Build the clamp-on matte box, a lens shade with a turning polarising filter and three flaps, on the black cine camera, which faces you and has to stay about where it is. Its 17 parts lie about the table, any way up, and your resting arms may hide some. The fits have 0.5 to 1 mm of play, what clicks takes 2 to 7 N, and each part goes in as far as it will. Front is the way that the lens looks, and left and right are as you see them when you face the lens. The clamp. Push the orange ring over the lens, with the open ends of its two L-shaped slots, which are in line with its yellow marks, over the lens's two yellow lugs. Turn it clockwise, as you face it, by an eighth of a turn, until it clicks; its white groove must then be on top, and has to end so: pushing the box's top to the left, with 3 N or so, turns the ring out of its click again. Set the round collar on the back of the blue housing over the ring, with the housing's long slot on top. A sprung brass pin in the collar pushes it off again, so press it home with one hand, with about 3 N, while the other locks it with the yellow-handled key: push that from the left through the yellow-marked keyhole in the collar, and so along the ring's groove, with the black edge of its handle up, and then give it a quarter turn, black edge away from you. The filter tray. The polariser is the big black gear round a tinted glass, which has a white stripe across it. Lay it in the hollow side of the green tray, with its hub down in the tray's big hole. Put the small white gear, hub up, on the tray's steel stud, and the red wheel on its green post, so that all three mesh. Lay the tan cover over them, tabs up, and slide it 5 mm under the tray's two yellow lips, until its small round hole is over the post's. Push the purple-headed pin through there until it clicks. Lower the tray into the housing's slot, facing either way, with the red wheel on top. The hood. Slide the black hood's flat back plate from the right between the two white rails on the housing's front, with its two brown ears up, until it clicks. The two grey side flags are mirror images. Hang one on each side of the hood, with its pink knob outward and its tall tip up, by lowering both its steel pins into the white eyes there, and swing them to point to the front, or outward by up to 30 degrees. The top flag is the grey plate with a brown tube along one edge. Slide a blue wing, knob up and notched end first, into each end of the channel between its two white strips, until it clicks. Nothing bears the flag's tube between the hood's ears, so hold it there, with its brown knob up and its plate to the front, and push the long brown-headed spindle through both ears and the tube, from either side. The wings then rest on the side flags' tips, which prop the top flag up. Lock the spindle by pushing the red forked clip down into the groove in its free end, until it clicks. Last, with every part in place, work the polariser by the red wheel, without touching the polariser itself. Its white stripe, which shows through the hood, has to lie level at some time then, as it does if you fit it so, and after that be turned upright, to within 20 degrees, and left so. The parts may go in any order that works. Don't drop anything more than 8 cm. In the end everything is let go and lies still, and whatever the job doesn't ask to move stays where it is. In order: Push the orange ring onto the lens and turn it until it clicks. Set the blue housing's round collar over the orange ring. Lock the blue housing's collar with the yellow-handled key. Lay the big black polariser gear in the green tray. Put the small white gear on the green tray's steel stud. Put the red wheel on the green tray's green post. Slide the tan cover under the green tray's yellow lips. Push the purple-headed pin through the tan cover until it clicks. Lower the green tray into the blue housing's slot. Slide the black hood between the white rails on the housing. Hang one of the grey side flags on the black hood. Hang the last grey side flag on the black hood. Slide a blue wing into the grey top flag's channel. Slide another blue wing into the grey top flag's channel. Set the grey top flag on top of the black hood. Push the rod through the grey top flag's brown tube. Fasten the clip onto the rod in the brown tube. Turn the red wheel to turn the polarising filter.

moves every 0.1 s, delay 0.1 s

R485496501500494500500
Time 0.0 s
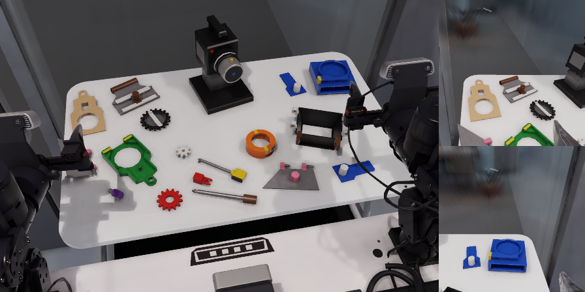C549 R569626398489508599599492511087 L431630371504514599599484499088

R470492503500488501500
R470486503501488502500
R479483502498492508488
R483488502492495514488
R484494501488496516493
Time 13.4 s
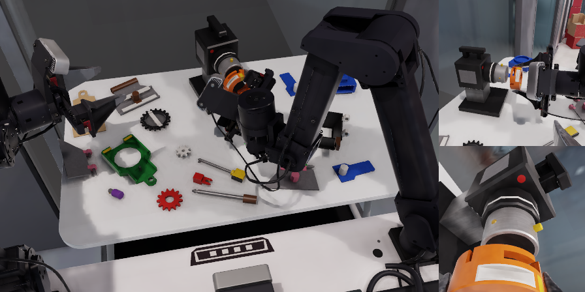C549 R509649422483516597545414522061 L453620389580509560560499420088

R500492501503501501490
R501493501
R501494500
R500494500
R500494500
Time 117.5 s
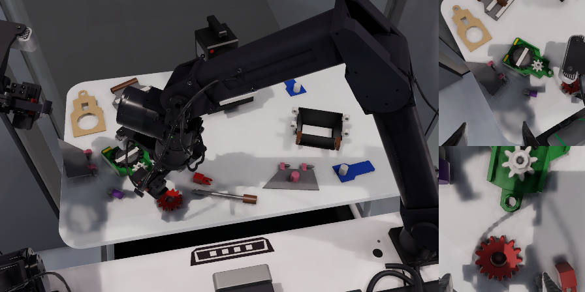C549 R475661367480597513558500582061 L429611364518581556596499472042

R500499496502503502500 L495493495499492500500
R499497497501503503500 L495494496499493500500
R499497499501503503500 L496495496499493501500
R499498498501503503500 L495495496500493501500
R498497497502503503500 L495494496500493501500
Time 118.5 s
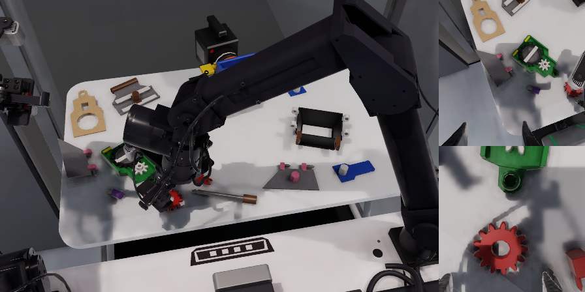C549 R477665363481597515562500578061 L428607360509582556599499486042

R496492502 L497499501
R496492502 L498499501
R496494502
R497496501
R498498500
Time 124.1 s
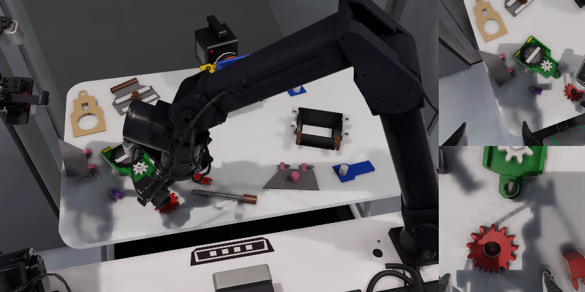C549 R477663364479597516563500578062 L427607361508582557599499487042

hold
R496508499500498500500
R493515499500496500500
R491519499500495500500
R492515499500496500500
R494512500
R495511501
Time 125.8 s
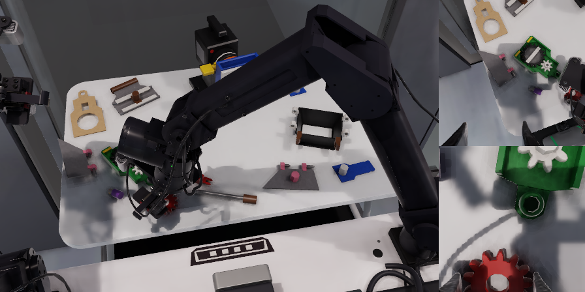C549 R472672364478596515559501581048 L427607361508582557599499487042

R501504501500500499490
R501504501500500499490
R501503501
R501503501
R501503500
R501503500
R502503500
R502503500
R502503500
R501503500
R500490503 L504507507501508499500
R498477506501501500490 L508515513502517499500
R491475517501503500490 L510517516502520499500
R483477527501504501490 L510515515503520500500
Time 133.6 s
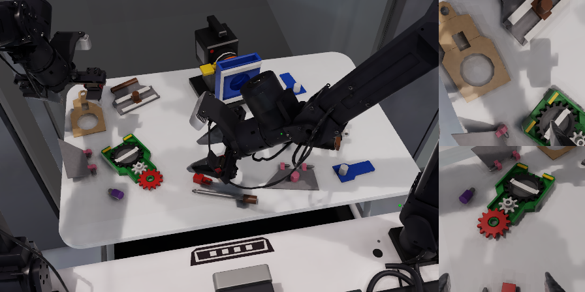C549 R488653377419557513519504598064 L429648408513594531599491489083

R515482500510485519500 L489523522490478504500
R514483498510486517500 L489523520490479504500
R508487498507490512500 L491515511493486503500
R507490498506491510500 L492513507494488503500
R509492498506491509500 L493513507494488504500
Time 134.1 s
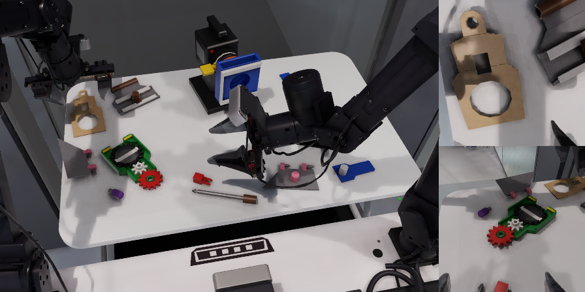C549 R495647378406535503502496600064 L427657418504598520599493516083

R510492498506491509500 L493515507494488504500
R507492497505492508500 L494513504495490504500
R507493497504493508500 L494507502497494503500
R507494497504494507500 L494503500499497503500
R507495498504494507500 L495501499499498503500
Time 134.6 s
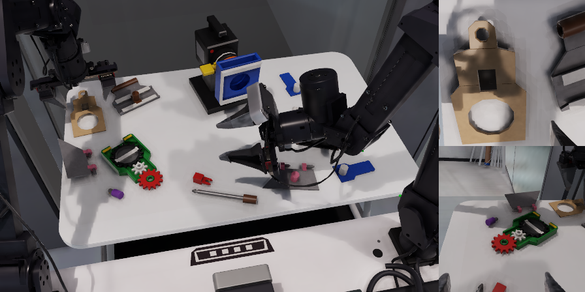C549 R499644378403524495493490599064 L426662421500599514596496527083

R507495498504494506500 L495501499499498503500
R507495498504494506500 L495501499
R506495497504495506500 L495502498
R503497497503496504500 L496501499
R501498498502498502500 L498501499
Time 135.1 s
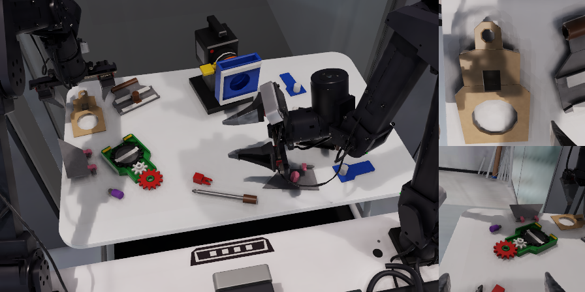C549 R502643378402516490487485598064 L425662421498599513596498529083

hold
hold
hold
hold
L500509500
L500515501
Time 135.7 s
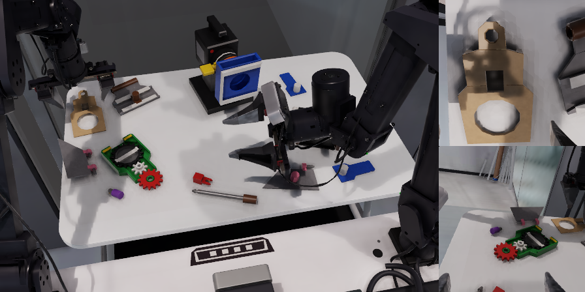C549 R502642378402515489487484598065 L425663421497599513596499529083

L499517502
L499511503501499499500
L499508504
L500507504
L500508503
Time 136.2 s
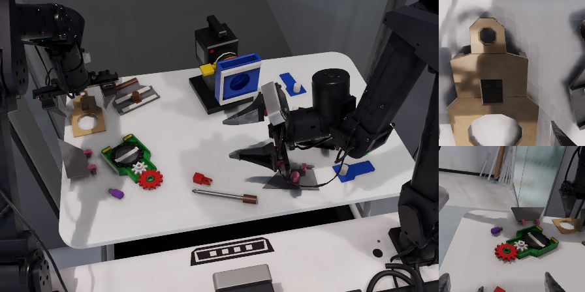C549 R502642377402514489486484598065 L425669421497599512596499530083

L500508503
L500505503
L500504503
L500505503
L500505502
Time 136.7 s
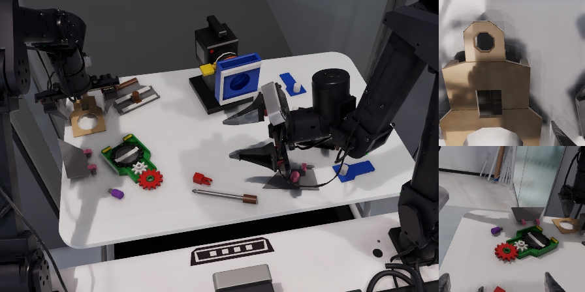C549 R502642377402514489486484598065 L425672421497599512595499530083

L500503502501500500475
L500500502501500500475
L500500502501500500486
L499500501501500500490
L499500501501500500490
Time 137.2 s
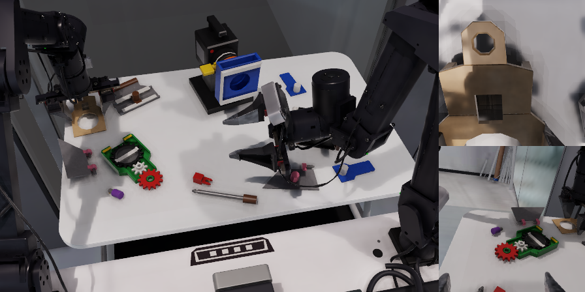C549 R502642377402514489486484598065 L425673422497599512595499530069

L500500501501500500490
hold
hold
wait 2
R488501498 L501488501503504499490
R475502497 L502477500505507497490
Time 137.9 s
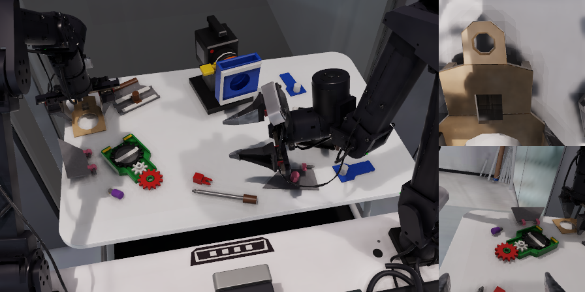C549 R502643377402515488486484598065 L425673422497599513596499529069

R471502498 L506470497508512496490
R474502500 L509469495511516495490
R485501501 L513473492511518494490
R494500502 L516475491512519494490
R498499503 L518478489512519494490
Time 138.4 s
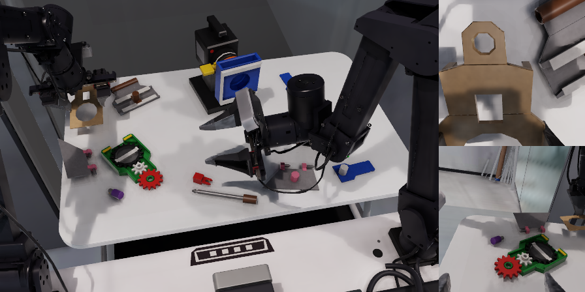C549 R492644376402515488485483597065 L428662418508596526599490510069

R499499502 L520480488512519495490
L521482487513519494490
L522484487513519494490
L524486487513520494490
L524488486513520494490
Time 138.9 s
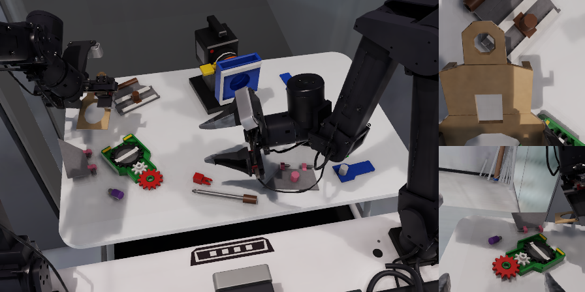C549 R492644376402515489486484598065 L436655411525589539596482480069

L524489485513520494490
L525490485513519494490
L525490485513519494490
L526491484514520493490
L526491484514520493490
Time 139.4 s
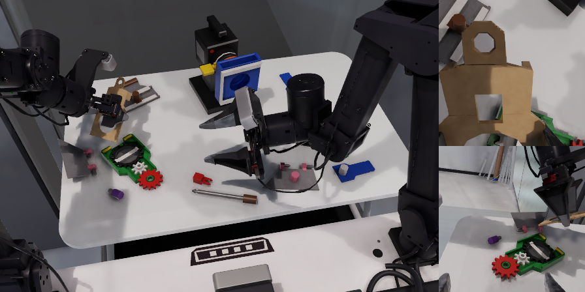C549 R492644376402515489487484598065 L446653403543578545585481451069

L526491483514520493490
L526492483514520494490
L526493483514520493490
L526494483513520493490
L526494482513520493490
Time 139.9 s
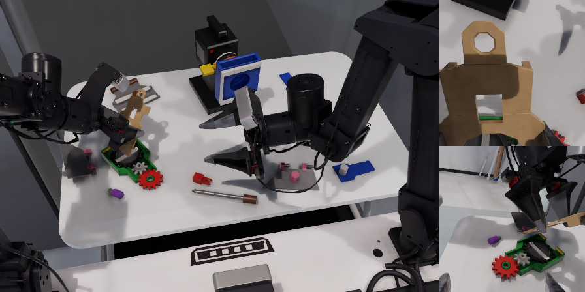C549 R492644376402515489487484598065 L457652394562565543566486426069

L526494481514520493490
L526496481514520493490
L525497481514520493490
L525499481513520493490
L523500482512518493490
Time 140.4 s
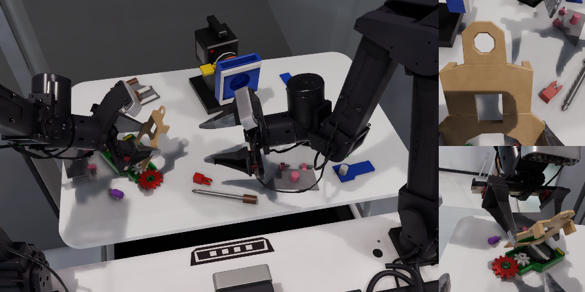C549 R492644376402515489487484598065 L467653386578552534541497409069

L519500484511516493490
L516499487509513494490
L511497491506509496490
L509498493505508496490
L509499492504508496490
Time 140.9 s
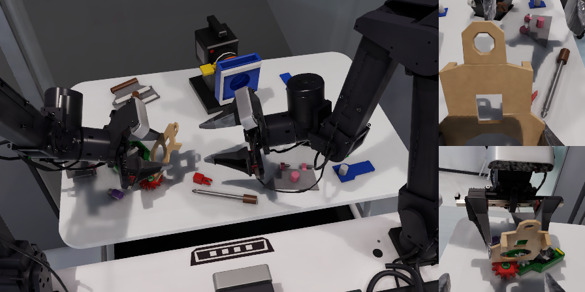C549 R492644376402515489487484598065 L474654380586544526525508403069

L509500491504508496490
L509499492504508496490
L509499492504507496490
L509498492503507496490
L507498493503506496490
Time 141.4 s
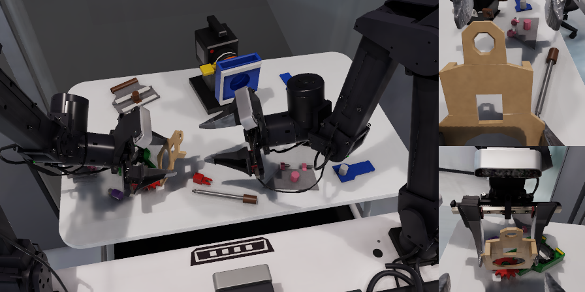C549 R492644376402515489487484598065 L476656378589540521517513402069

L505497495502505496490
L504496496501504497490
L503496497500503497490
L503496497499502497490
L503496497499502497490
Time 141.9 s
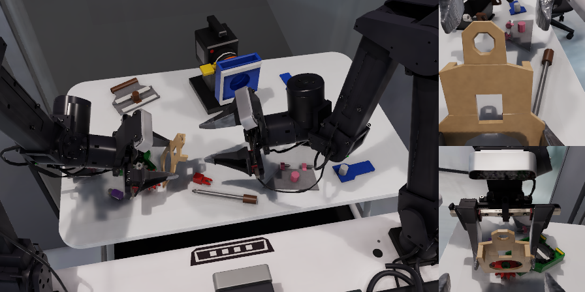C549 R492644376402515489487484598065 L477656377590539519514515402069

L503496497500502498490
L502498497
L501499499
hold
hold
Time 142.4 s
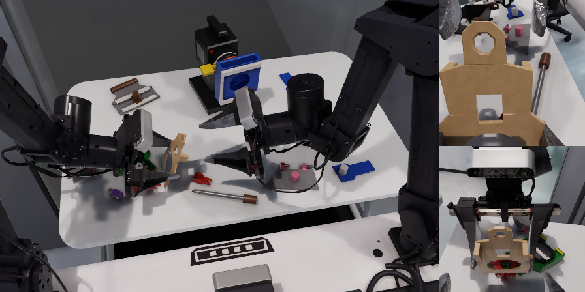C549 R492644376402515489487484598065 L478655376591537517513515402069

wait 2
R492502499499499500500
R485503499
R484505499
R490504500
R492503500
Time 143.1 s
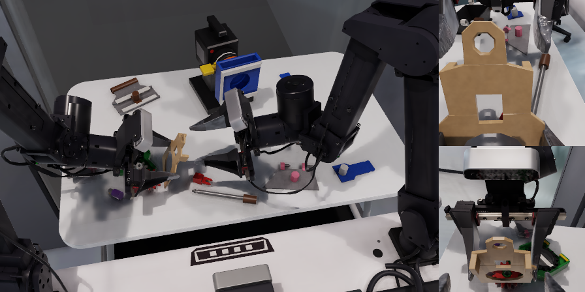C549 R487645376402515488485484598065 L478655376591537517513515402069

R492502500
R491502499
R492502500
R495502500
R495503500
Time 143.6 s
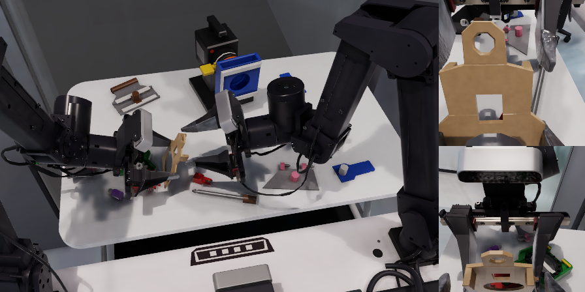C549 R483645375402514488486484598065 L478655376591537517513515402069

R493503500
R495502500
R498502500500500501473
R499502500500500500473
R499501500500500500484
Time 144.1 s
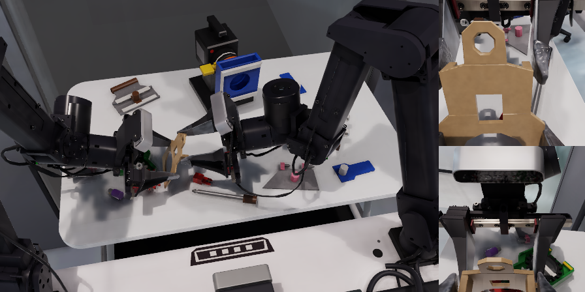C549 R481646375402514488486484598052 L478655376591537517513515402069

R500501500499500500489
R500501500500500500489
R499500500500500500489
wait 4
L500500500500500500514
L500500500500500499512
L500500500500500500507
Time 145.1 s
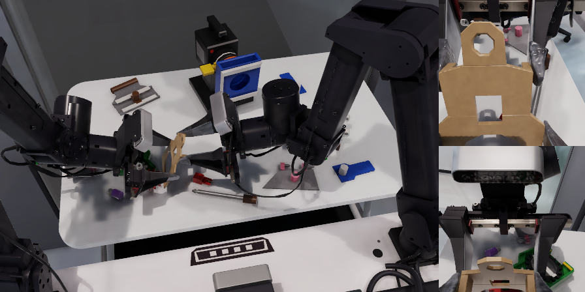C549 R481645375402514488486484598049 L478655376591537517512515402076

hold
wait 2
L486495498499499501500
L473489496498497502500
R507500500505497497490 L468483496495492505500
R513499500510494495490 L469481495492489507500
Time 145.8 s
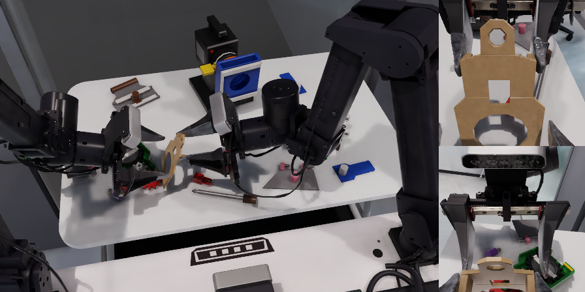C549 R481646375402515488485484598049 L472652376590539520516514402080

R510499500508494497490 L481490497494492506500
R508499497511493496490 L480491498493491507500
R509497497515491494490 L474486500492487509500
R507496498511493496490 L480488501494490506500
R503498496511492495490 L480489499492490506500
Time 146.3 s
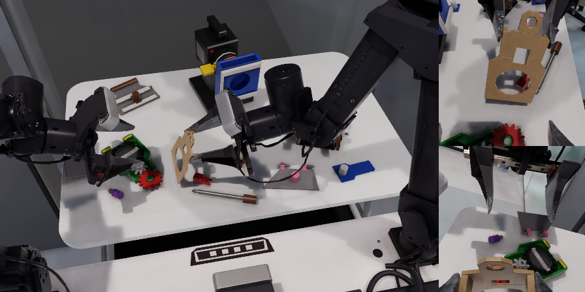C549 R486644375405524482475469592049 L461644376581550531530509405080

R500495493514490494490 L474485500490487508500
R500494495511492496490 L481488501494490507500
R497500495511492495490 L481489499493490507500
R492502496514491494490 L474485499491487508500
R493499497512493496490 L480487501493490506500
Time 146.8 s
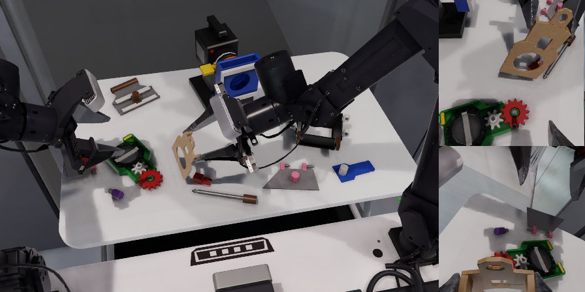C549 R485643374410536476461457582049 L451636376570561538545504411080

R494502499512493495490 L480489499492489506500
R492504500515491494490 L474485499491486508500
R490505500518489493490 L469479501491484510500
R491509500517489492490 L470480500490484509500
R491509501517489492490 L481490498493490506500
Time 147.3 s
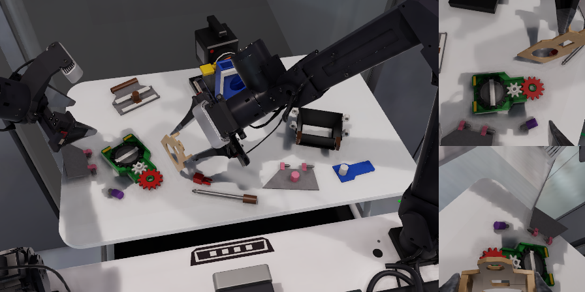C549 R481644374417549474447444564049 L440627377554572543561502421080

R491508501518489492490 L492499498496496503500
R491508501518489492490 L497502498497498501500
R492508501518489492490 L498501500
R492508502518488492490 L498501500
R492508502518488492490 L498500500
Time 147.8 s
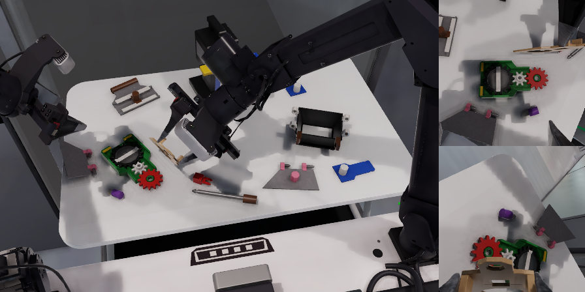C549 R476648375428566477431437537049 L437625377549576543566500425080

R492508502517489492490
R492508502517489491490
R492508502518489492490
R493507502518489492490
R493508503518489492490
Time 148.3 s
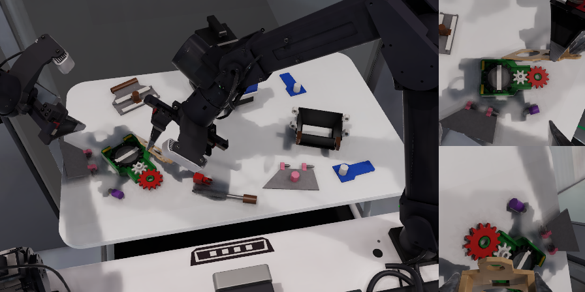C549 R471652377440579486420441506049 L437625377548577543566500425080

R492507504518489492490
R492507504518489492490
R492507503517488492490
R493508504517489491490
R493508504518489491490
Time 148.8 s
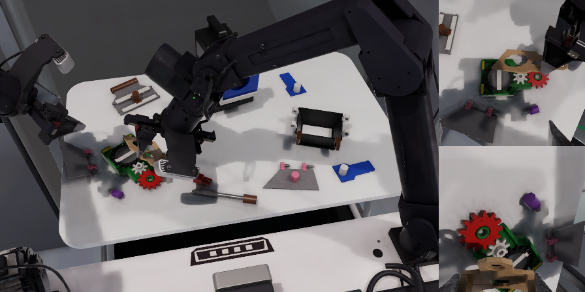C549 R467656378452587500415453477049 L437625377548577543567500425080

R493507504518489492490
R494507504518489492490
R494508504518489492490
R494508504518489492490
R496504503512492495490
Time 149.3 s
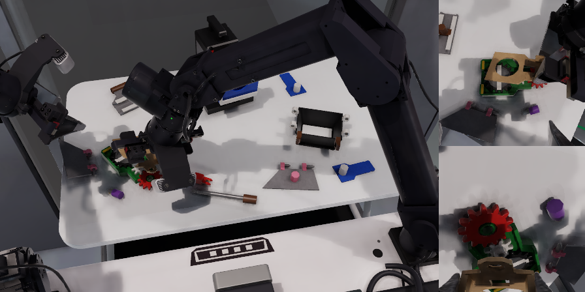C549 R464660379461591516416473453049 L437625377548577543567500425080

R496503504512493495490
R496503504512493496490
R496504503512493495490
R497504503512493495490
R498505503512493495490
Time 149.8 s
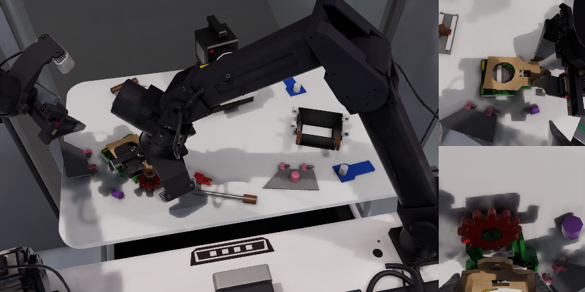C549 R462663380466590528421488440049 L437625377548577543567500425080

R497505503513493495490
R499504503509495496490
R500501502505497498490
R501498502
R501498502
